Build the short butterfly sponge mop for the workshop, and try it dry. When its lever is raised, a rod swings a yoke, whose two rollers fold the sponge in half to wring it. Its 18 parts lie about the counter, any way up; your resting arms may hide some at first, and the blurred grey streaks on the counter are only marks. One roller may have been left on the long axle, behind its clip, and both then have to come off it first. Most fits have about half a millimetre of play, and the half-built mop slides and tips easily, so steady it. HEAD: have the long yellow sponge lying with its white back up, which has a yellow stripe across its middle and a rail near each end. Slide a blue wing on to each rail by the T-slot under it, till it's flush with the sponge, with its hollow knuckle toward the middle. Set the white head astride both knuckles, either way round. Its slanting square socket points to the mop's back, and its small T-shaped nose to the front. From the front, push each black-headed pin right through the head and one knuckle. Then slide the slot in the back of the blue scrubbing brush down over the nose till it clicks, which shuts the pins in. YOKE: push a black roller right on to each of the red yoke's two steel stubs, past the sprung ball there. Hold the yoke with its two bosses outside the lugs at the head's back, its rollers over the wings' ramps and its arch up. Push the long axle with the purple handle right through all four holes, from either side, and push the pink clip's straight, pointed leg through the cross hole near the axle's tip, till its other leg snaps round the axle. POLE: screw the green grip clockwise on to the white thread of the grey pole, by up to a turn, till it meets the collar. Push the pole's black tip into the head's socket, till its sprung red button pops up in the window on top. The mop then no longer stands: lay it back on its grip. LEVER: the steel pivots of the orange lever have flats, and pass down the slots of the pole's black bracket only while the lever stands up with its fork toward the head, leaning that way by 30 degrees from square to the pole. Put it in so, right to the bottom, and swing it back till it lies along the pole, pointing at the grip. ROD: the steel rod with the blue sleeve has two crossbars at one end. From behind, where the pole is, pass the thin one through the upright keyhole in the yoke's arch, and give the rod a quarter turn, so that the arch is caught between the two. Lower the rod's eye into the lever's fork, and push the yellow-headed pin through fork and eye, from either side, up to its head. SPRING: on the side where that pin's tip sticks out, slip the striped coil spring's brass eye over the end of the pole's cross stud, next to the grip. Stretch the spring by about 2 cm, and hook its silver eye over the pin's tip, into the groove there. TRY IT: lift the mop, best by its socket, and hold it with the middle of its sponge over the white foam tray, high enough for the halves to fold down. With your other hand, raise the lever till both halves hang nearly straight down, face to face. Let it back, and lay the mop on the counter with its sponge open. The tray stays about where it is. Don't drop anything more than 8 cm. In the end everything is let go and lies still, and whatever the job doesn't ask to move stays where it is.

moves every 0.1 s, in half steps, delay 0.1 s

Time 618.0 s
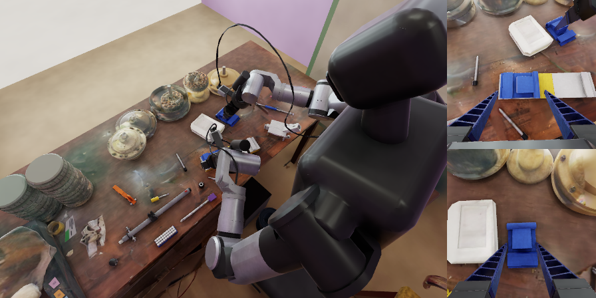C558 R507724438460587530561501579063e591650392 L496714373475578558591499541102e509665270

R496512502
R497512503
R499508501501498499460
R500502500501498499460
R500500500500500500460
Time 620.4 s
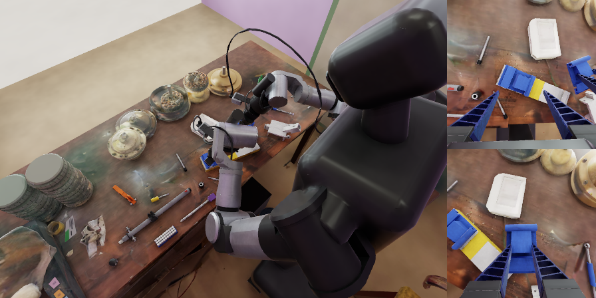C558 R523712415453586519537500593041e616655393 L497705373478590539564483575098e509662287

R539496435499480499490 L500484506495480487500e463470525
R539498435500480497490 L497486503494482489500
R536502435501478499490 L502488504494482486495
R535504434500476500490 L502488504494480486495e481476523
R535506434500478500490 L502488504495480487500e474472519
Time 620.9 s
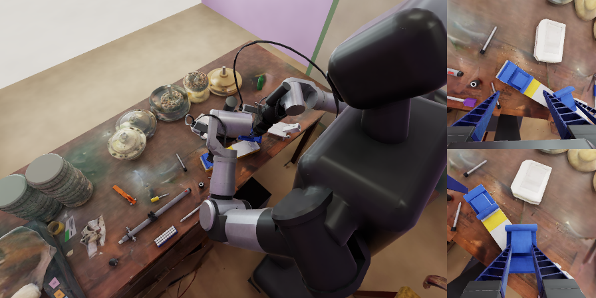C558 R532711398450586510518500598041e627656391 L498701374484594531546480586095e505657294

R532508434500476500490 L497490503494482489500
R529512431499474499490 L500492503493480488500
R526512440499476499490 L500492506495480487500
R521518440500472500490 L503494506495478485495e478474515
R518524434501466499490 L503498503492472482495e474468516
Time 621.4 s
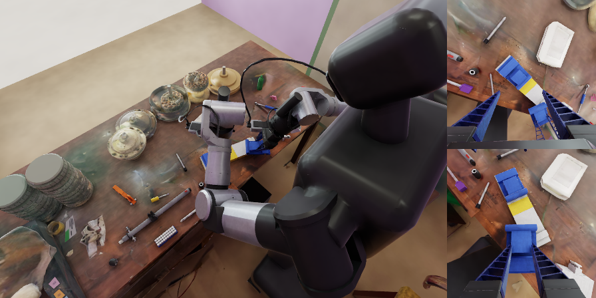C558 R538713382449586498496500600041e634656389 L498699375491597524526479594092e502652299

R508528445500464497490 L496502504491472483500
R496528461499464499490 L502508504491472480500
R477530489500464500490 L502514504492470479500
R466530504501464499490 L503520506492470479500e486480509
R478518512501482499490 L503530506492470479500e482478505
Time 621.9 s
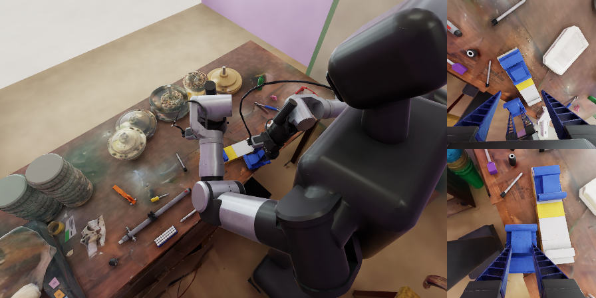C558 R536720371453586481462500593041e632655391 L499700376504599516496484599089e500648304

R495506506 L496536502491472483500
L503544500490472482500
L504544504492476482500
L501534501495482487500e490490502
L501526501497486492500e486488498
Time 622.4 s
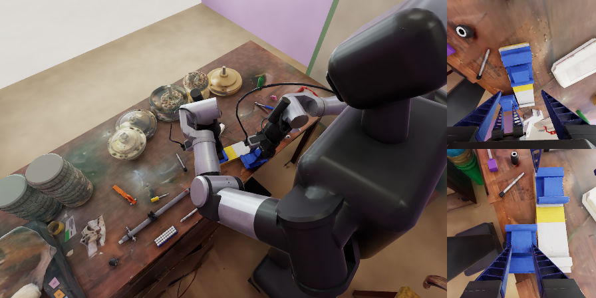C558 R534721372454587479458500591041e628654393 L500710377517598512471493595089e499646306

L497526497496490496500
L501524499497492494500
L503520500497494494500
L503516500498494496500
L501514501498494496500e493492502
